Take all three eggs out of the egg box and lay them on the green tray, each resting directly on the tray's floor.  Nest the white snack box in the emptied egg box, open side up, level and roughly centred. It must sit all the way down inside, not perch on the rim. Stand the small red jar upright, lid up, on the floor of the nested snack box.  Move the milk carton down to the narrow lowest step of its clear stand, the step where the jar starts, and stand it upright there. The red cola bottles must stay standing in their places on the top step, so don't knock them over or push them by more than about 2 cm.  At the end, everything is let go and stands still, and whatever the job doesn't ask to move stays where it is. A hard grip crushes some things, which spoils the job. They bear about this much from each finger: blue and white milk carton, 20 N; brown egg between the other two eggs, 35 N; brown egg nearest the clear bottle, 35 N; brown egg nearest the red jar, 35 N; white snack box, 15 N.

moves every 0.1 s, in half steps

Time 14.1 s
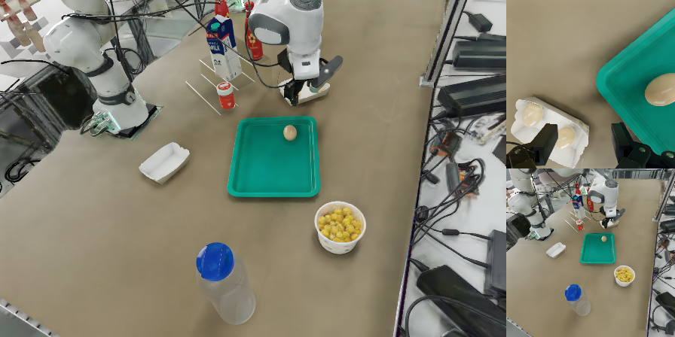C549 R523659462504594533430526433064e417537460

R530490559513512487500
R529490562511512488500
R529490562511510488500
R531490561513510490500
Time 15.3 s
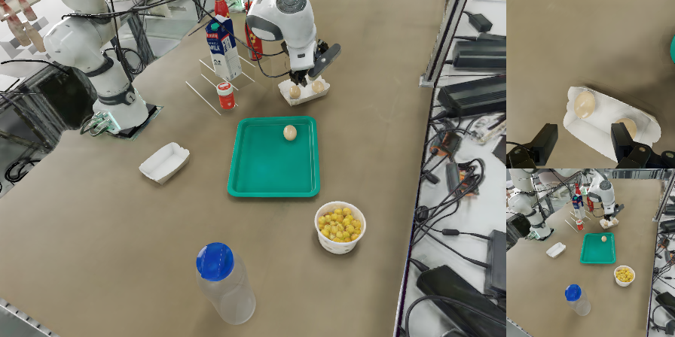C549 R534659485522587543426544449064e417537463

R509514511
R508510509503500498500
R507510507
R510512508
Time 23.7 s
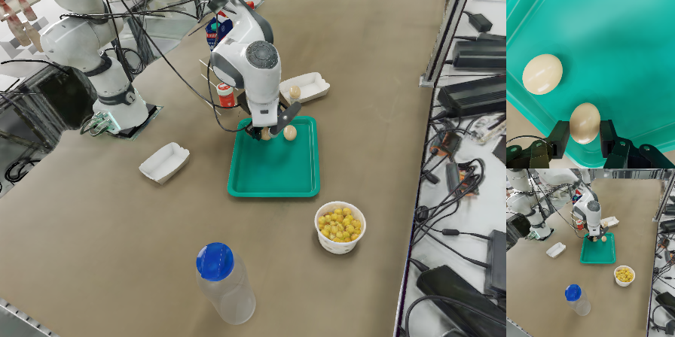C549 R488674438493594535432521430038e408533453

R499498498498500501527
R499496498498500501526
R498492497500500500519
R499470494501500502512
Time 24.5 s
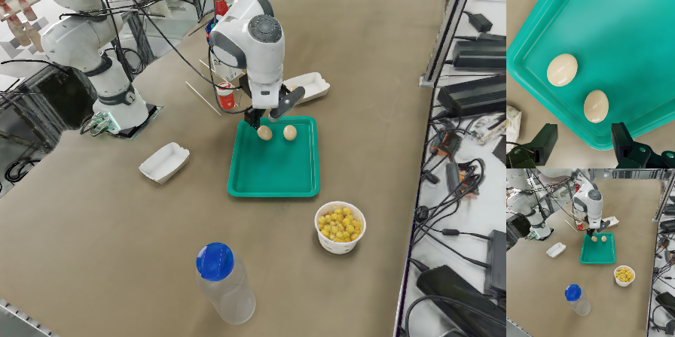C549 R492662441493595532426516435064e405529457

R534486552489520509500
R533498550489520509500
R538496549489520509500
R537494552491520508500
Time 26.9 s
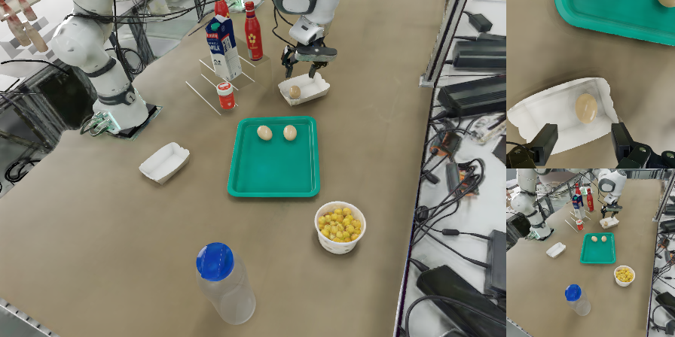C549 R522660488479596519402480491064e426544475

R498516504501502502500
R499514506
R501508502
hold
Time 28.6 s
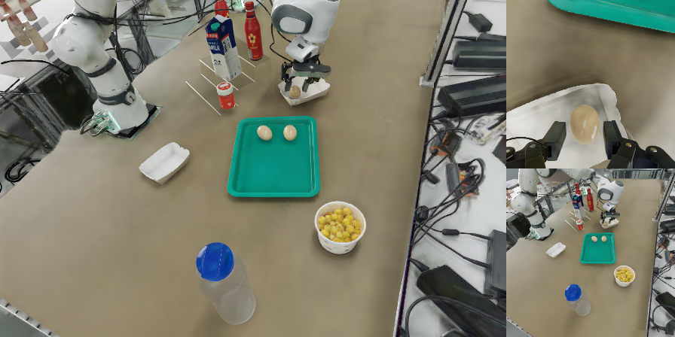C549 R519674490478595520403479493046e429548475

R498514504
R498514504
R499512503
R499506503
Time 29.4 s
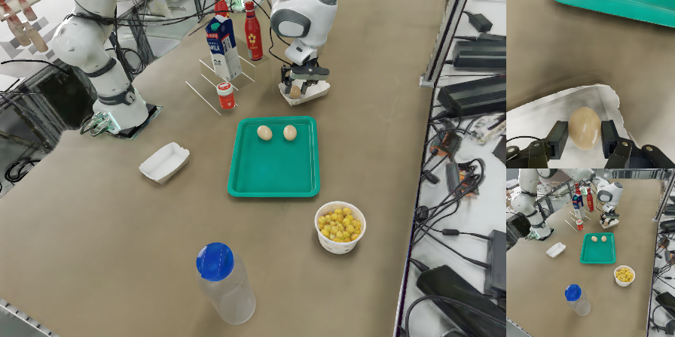C549 R518677491478596520402479493040e429548476

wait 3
R500480500
R502460499
R499424498
R497404499
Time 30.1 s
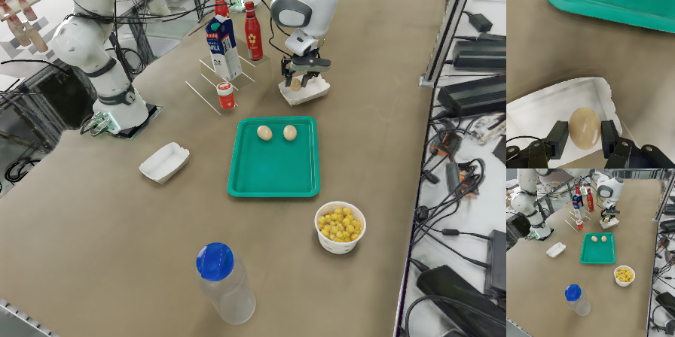C549 R519667491478596520402479493040e427545476

R496438500
R497484499
R499518498
R502508499
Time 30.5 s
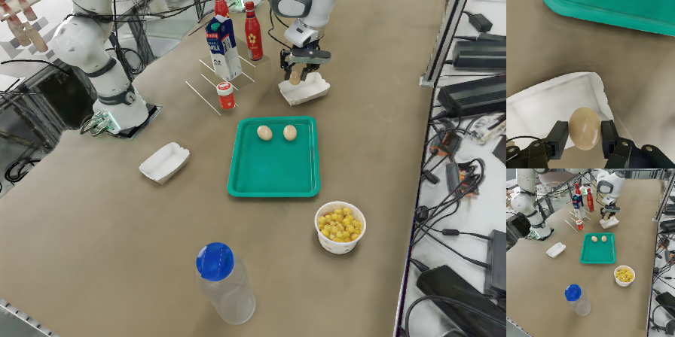C549 R518663491478595520402479494040e425543476

R502494499
R500496500
hold
hold
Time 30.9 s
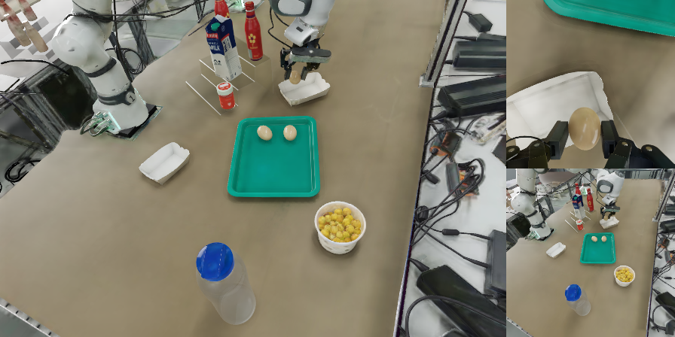C549 R518662491478595520402479493040e425542476

hold
hold
R496486482
R488472462
R480466442
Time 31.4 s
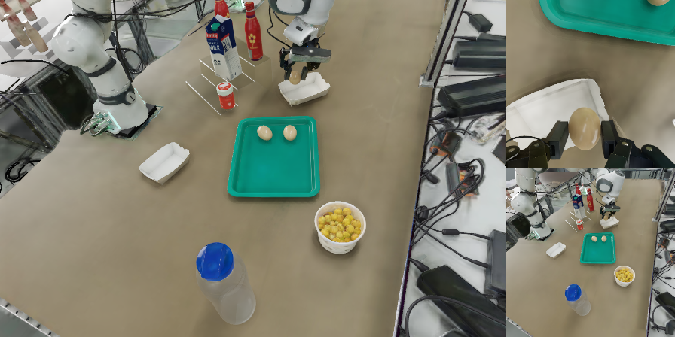C549 R517658485478596520402479493040e423541475

R478474438
R479482440499500498500
R480480442
R479470440
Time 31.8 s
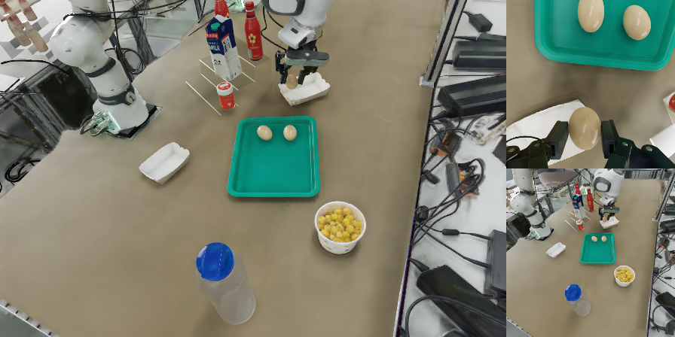C549 R514654472479596520402480494040e419537471

R481470439
R480470442
R481468443502500499500
R481464446
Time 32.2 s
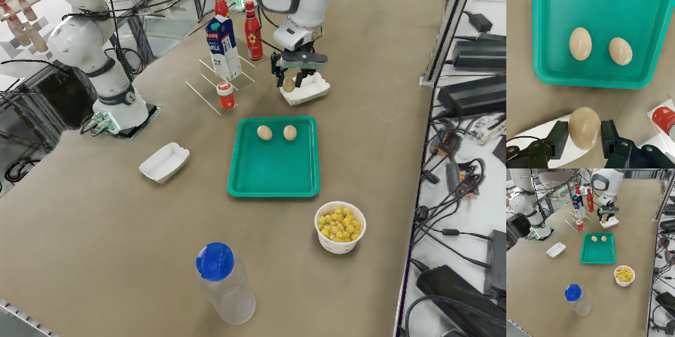C549 R510647460480596520402481494040e415534468

R480462444
R482468445
R483472442
R480486437
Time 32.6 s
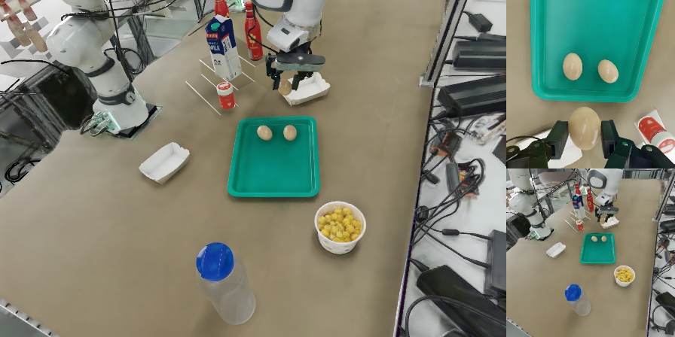C549 R507641447480596520402481494040e412532465

R479496436499500498500
R481514439
R482528445
R485542450
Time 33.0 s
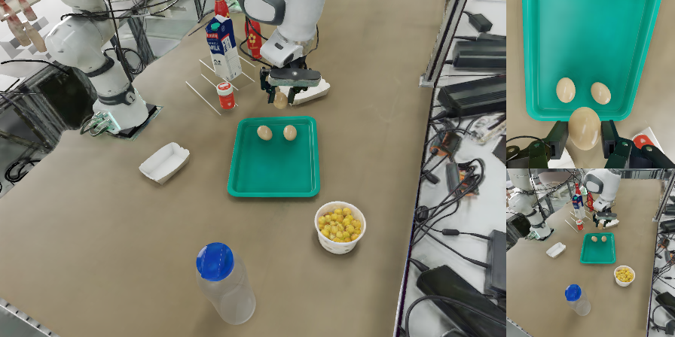C549 R503644435481596520402482494040e411532461

R489550452
R491556459501500497500
R490556461
R489556464
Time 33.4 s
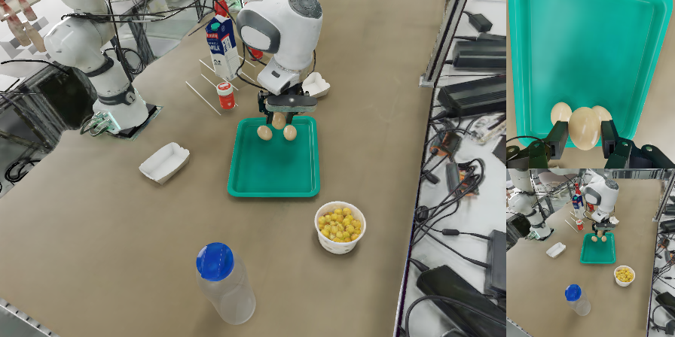C549 R500656426482596520402483494040e414536458

R491556466
R494554471
R497548476
R498536482
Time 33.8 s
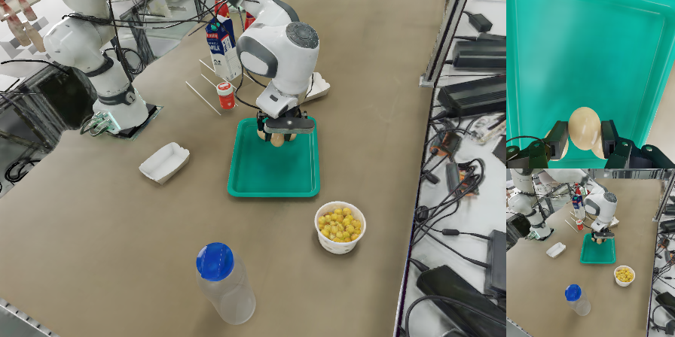C549 R498667420482596520402483494040e418540454

R499528491
R501524497
R503524501
R501520502
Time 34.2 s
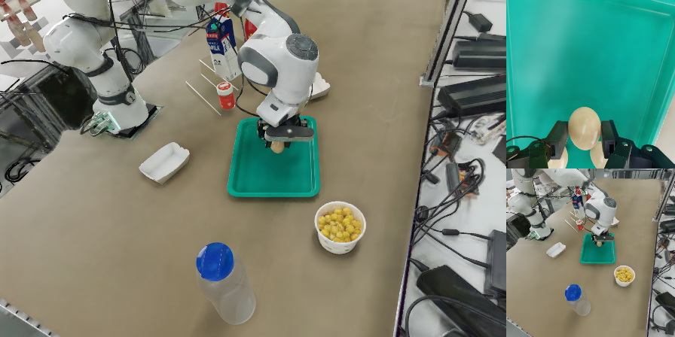C549 R498672419482596520402483494040e419542453

R501516502
R501512502
R503514501
R503512501
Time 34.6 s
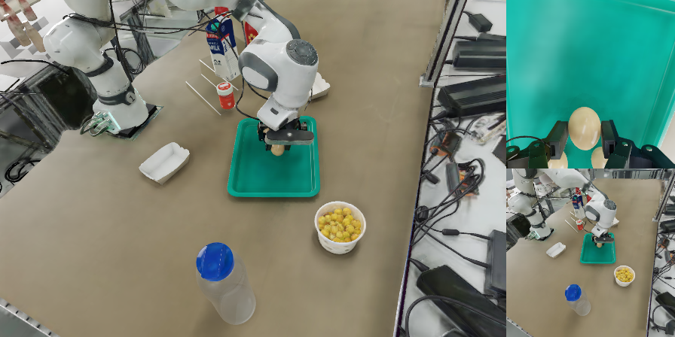C549 R498675419482596520402483494040e420544453

R503508501
R501506502
R501504502
R501504502
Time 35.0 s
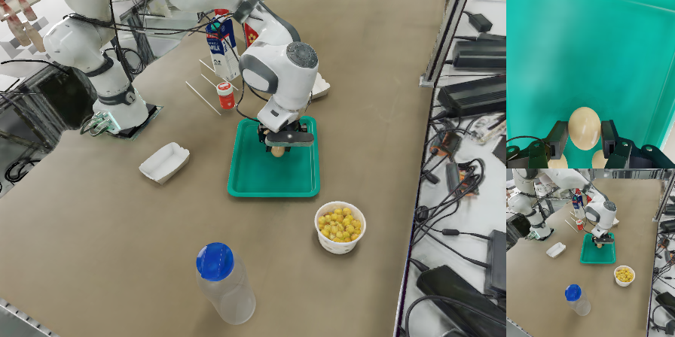C549 R498676419482596520402483494040e421544453

hold
hold
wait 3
R500500500502500499524
R500498500502500499524
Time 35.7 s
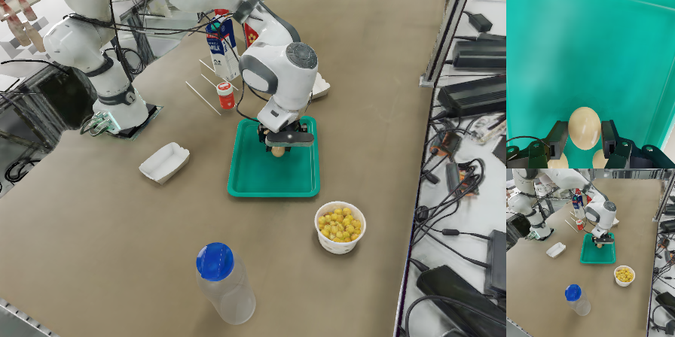C549 R498676419482596521402483494044e421544453

R500494500500500500524
R500492500500500500517
R503470498500500500510
R501448494
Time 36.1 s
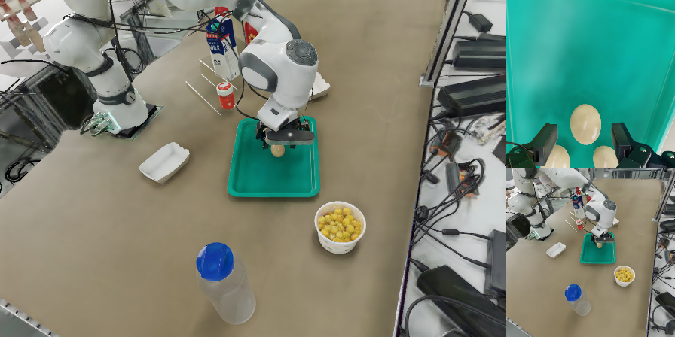C549 R499673419483596521401484494065e419543453

R483438487501494497500
R461446482503488493500
R440472479504484491500
R435486479504484488500
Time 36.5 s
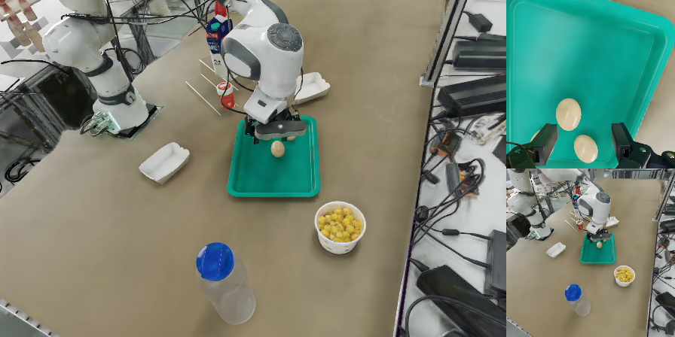C549 R491663415486597521402489484065e411535453

R437496485504486488460
R436496484505486490460
R436494484505486490460
R437494482507486489465
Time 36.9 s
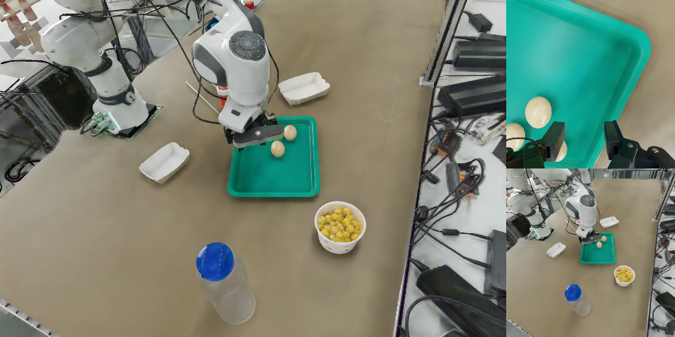C549 R478662411491597524404498473045e402529453

R436494484507486489472
R436494484506486491479
R438494484506484491486
R438496484508484490493
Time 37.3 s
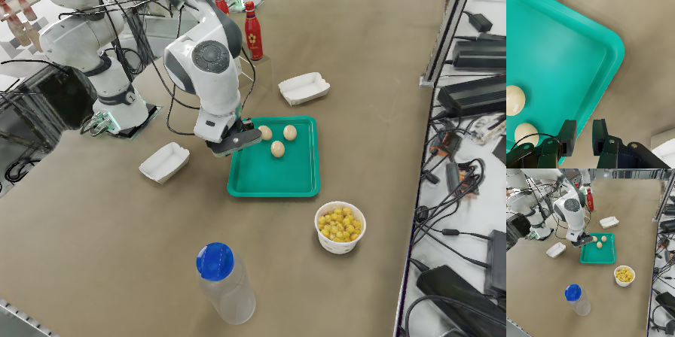C549 R465661407494596528407506462019e395525453

R435494482508486490500
R433494480508486490500
R437492485508486490500
R437494485509486492500
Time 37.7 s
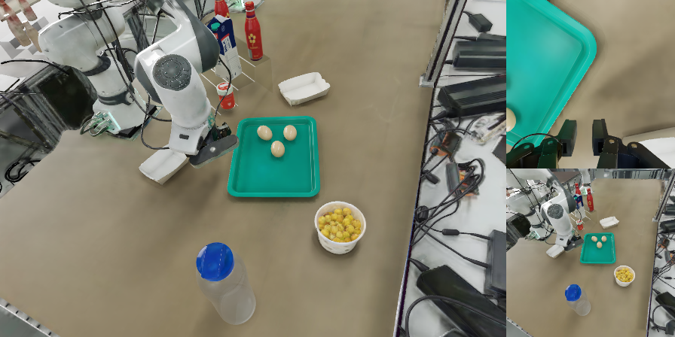C549 R451660403498594533413514453019e389522453

R436494484509486492500
R437492482509484492500
R436492484509484492500
R436492484510486494500
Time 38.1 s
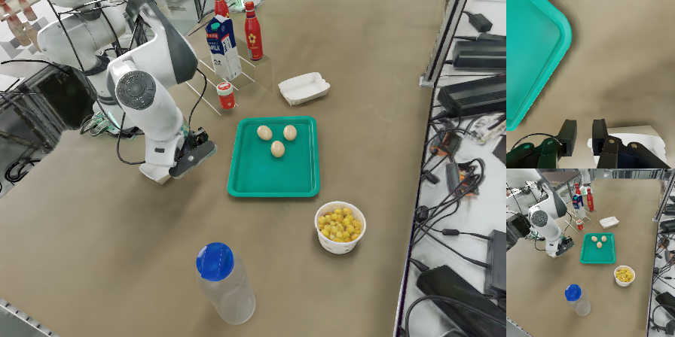C549 R437659399499592539420522445019e384521451

R436494484510486494500
R436492484510484494500
R435492482510484494500
R436492481510486494500
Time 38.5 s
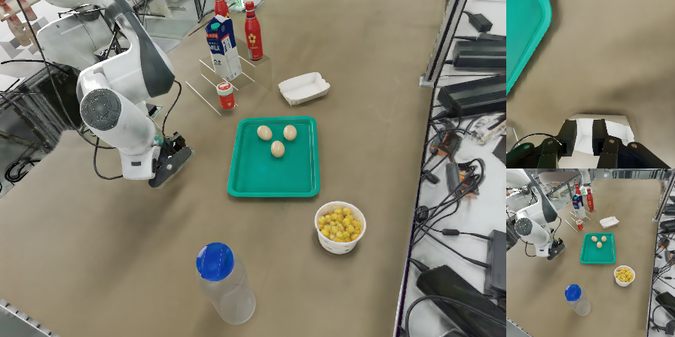C549 R424658395499589545427530438019e382521449

R435494479511486495500
R436496481511484495500
R436494481510484496500
R436494481510486496500
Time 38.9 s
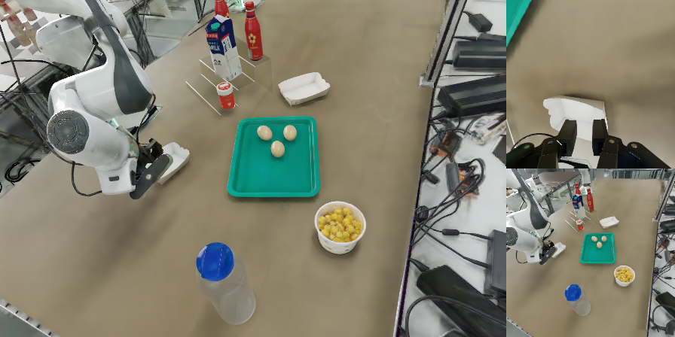C549 R410657391497586551436537433019e380523445

R462496488506492499500
R468500490507492500500
R465500493507490500500
R459498490508492497500
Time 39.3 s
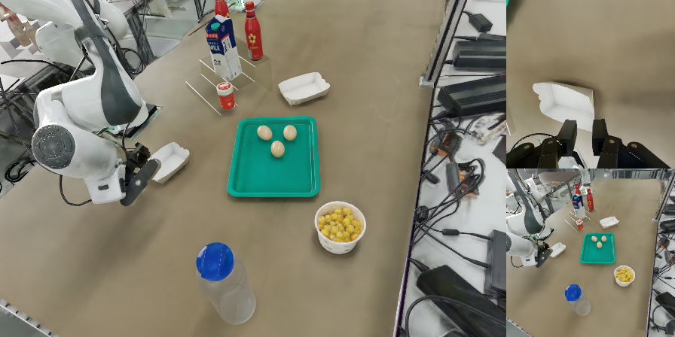C549 R403657390495583555440541431019e380524442

R471498492505494497500
R489506505
R497514511
R495518510
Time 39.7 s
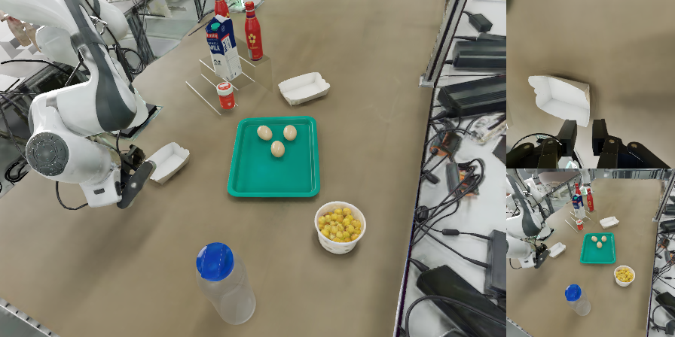C549 R400658390494583556442543431019e380525441

R494514506
R496512505
R495512508502498499500
R496514509
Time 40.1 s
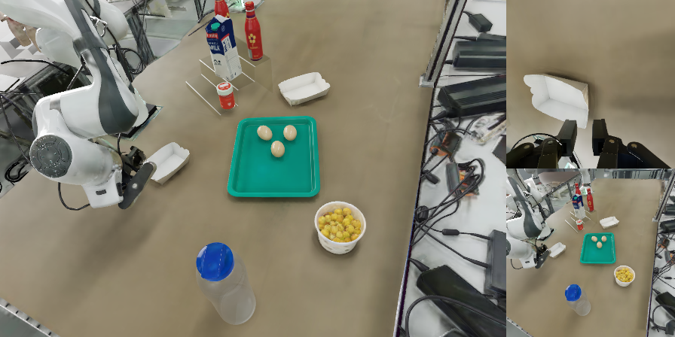C549 R399661392494582557443543430019e380525441

R499510506
R500504500
hold
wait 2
R500522512
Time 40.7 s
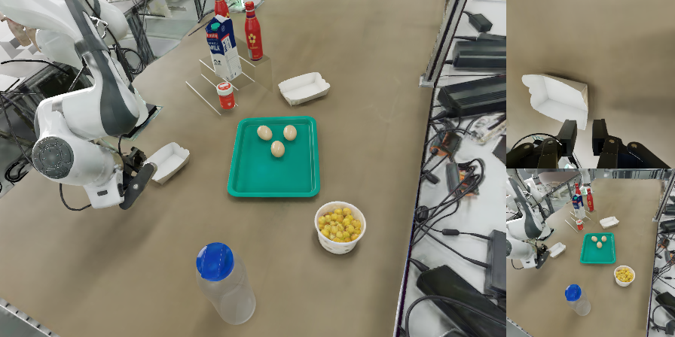C549 R399662393494582557443544430019e380525440

R500544523
R498560534
R500554533
R499532522
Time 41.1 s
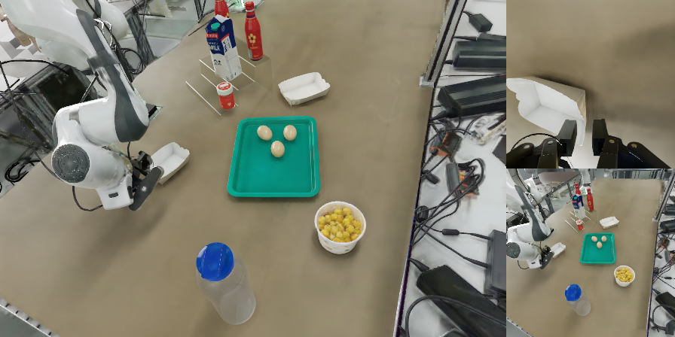C549 R398673399494582557443544430019e382527438

R500520514
R500510507
R500508504
R501506502500500500482
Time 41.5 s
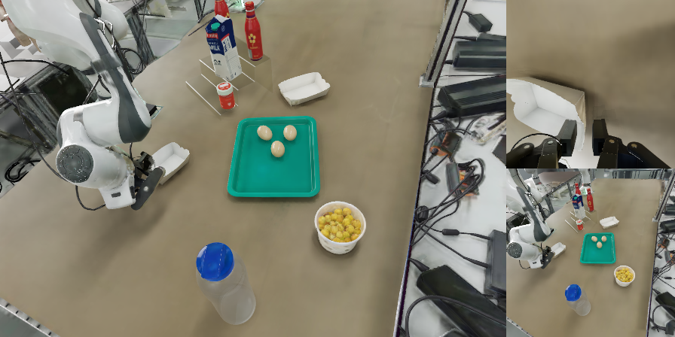C549 R398675400494582557443544430019e383527438

R501504502500500500482
R501502502500500500484
R501500502500500500491
hold
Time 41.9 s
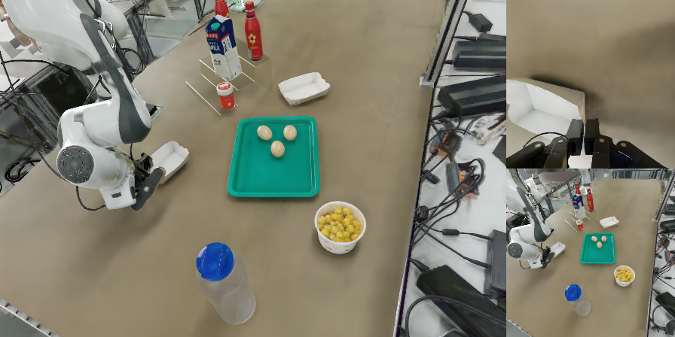C549 R398675400494582557443544430002e383527438

hold
R501482502
R501462502
R498428501
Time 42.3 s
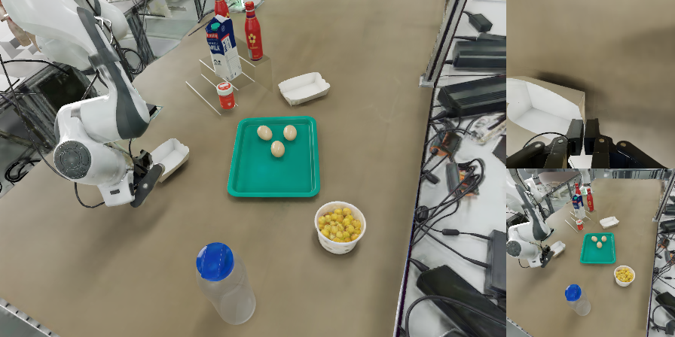C549 R399670400494582557443544430002e381525440

R496412500
R496444500
R497486502
R496512500
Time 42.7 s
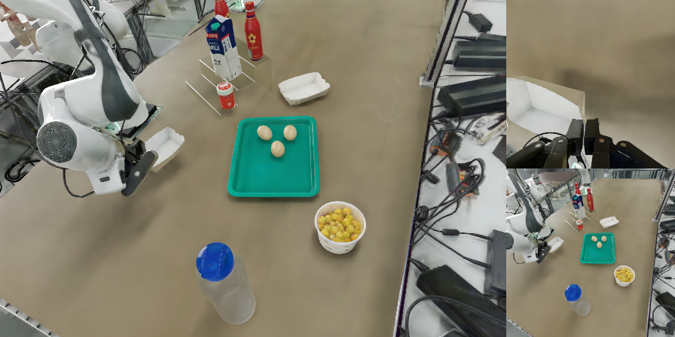C549 R399661401494582557443544431002e377522446

R497506499
R499496498
R497496499
hold
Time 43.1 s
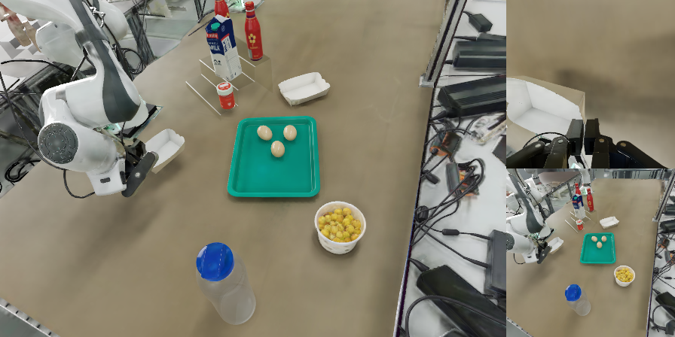C549 R398661400494582557443544431002e378522446

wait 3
R519488507498502501498
R537476515498504501498
R558472525498506501498
R562480527498508501498
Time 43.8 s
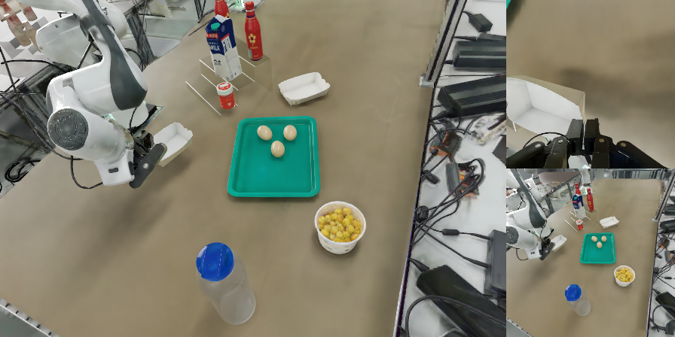C549 R407657404495583556441542432002e377520450

R562488527498508501498
R562486525498508501498
R562484525498508501498
R562486525498506501498
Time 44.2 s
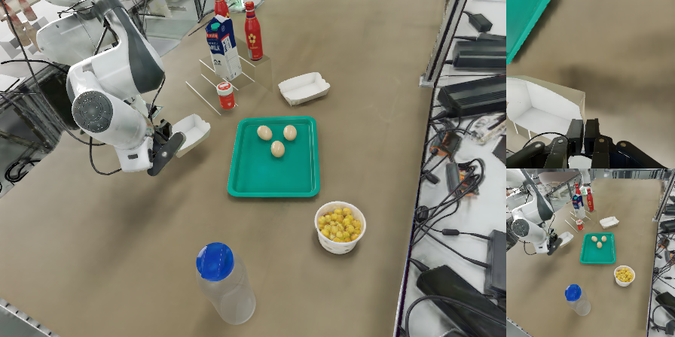C549 R419654409497583555437541434002e378519453

R564488526497506502498
R565488525497508502498
R564488526498508501498
R564488526498508501498
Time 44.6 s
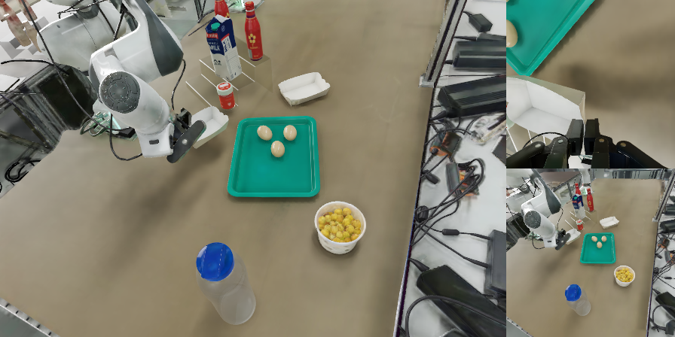C549 R432651415498584554433539437002e380519455

R564492526498508501498
R566492527498506501498
R564494526498506501498
R564494526498508501498
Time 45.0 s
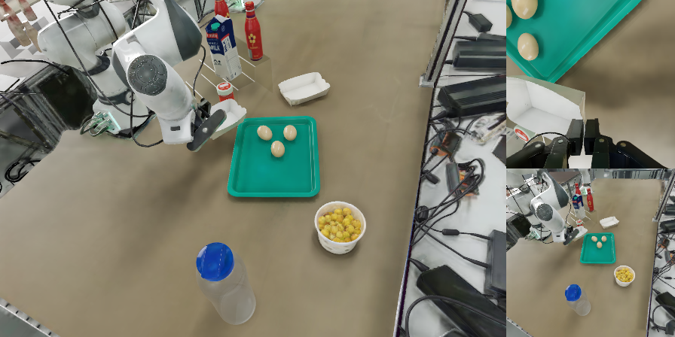C549 R446649421499585553430538439002e382519457

R565496528498508501498
R564496526498508501498
R565498525497508502498
R565500528498506501498
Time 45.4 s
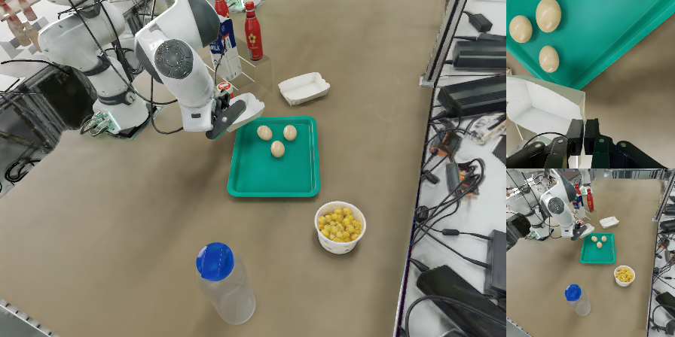C549 R459648427501586552427536442002e385519458

R566500530499506503498
R565498528499508503498
R564500526498508501498
R562500532498508501498
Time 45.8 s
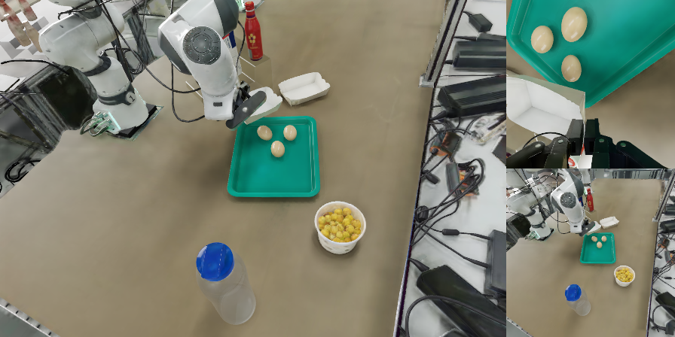C549 R471647433502586551424534445002e390521458

R562502535498508501498
R562502535498506501498
R558502537498506501498
R556502541499508503498
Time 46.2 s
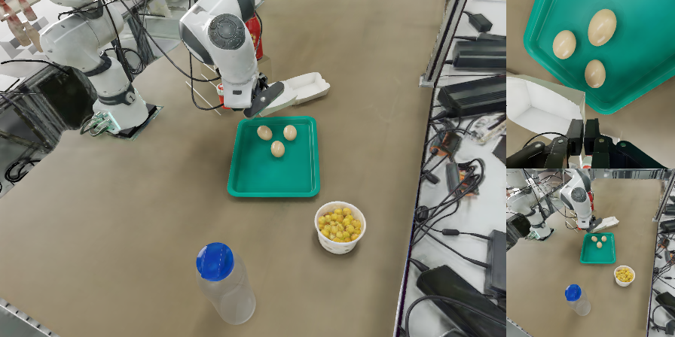C549 R483647441503587550421532448002e394522459

R555504543499508503498
R554506544498508501498
R551506548498508501498
R546506551498508501498
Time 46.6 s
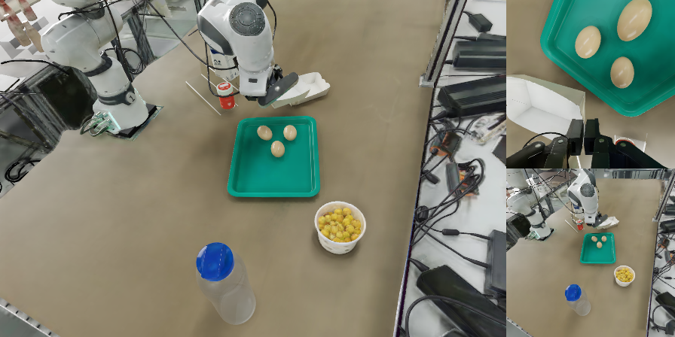C549 R493648451504587549418530452002e398524460

R545508554499506503498
R543510554499506503498
R539512556498508501498
R536510558498508501498
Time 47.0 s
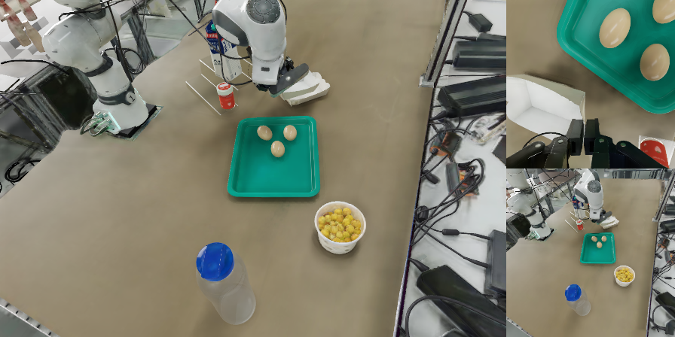C549 R502650463504588548415528455002e402525463

R531510561498508501498
R533512560501508502498
R533516557500508500498
R533516557498508501498
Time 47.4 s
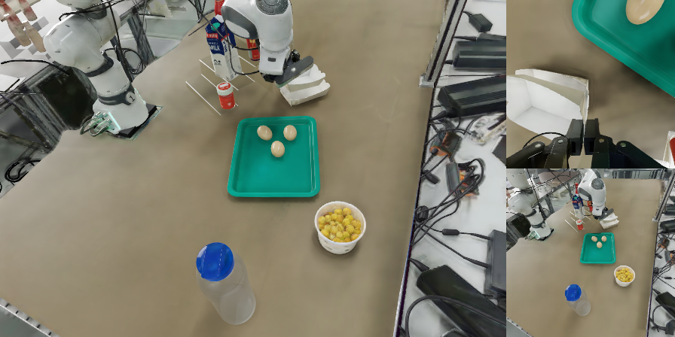C549 R508652476505588547413527459002e405527465

R531520558498508501498
R533522560499506503498
R523540537
R515548517500504500498
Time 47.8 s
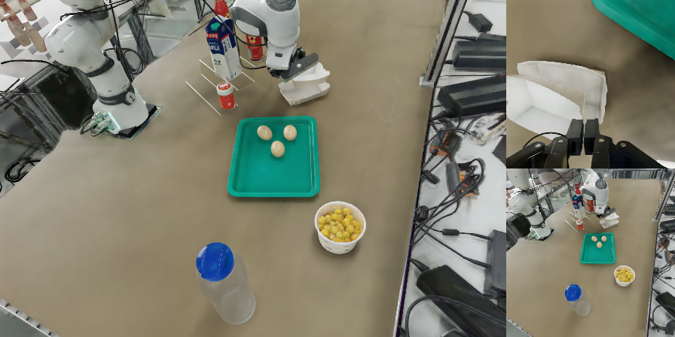C549 R512658486505589546411525461002e410530468

R507540503
R505528504
R505522504
R503526501
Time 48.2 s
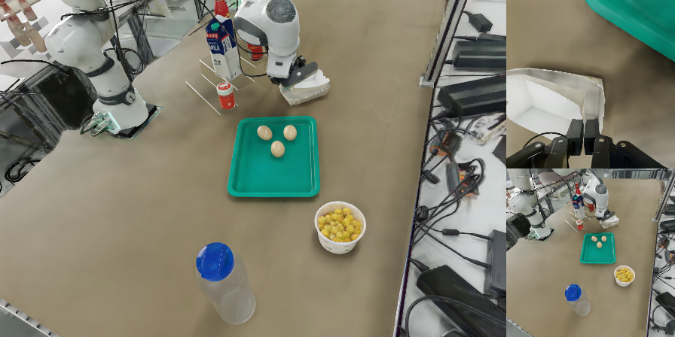C549 R513665486506589546411525462002e413532467

R503522501
R503514501
R504514500
R504516500
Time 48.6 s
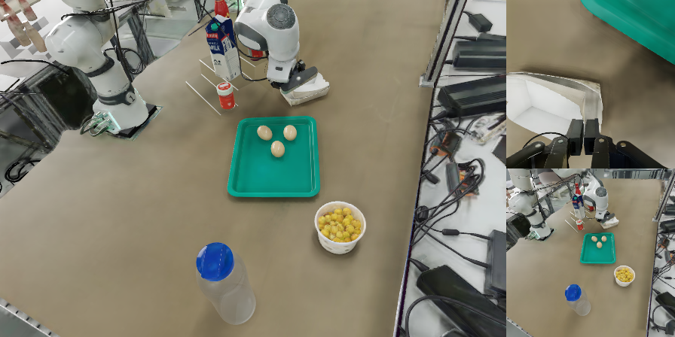C549 R512668486506589546411525462002e415534466

R504512502
R504508502
R504506502
R503506501
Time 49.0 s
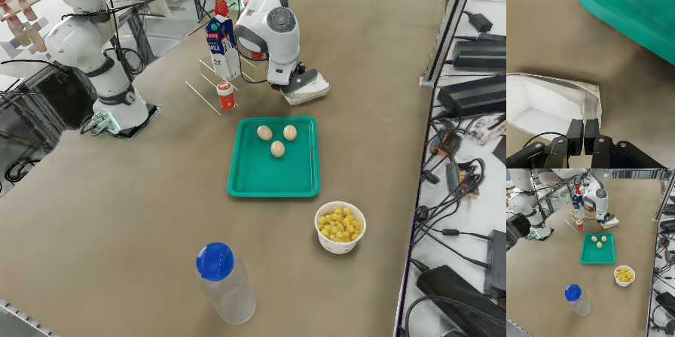C549 R513670486506589546411525462002e415534466

R503504501
hold
hold
hold
